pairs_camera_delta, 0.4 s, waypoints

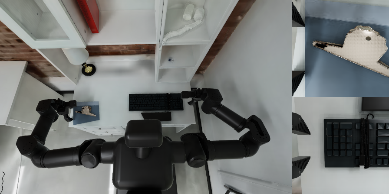R 338 17 1143, -6 21 98, -1 -98 21, 48. L -609 140 1207, -4 36 93, 17 92 -35, 90. Camera 1154, -1 -35 -94

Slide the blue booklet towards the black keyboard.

R: position x=+0 y=+0 z=+0 rotation rx=+0.1 ry=-0.2 rz=-0.4 grip=+2 | L: position x=+32 y=-11 z=+1 rotation rx=-0.3 ry=+0.0 rz=+0.1 grip=+1
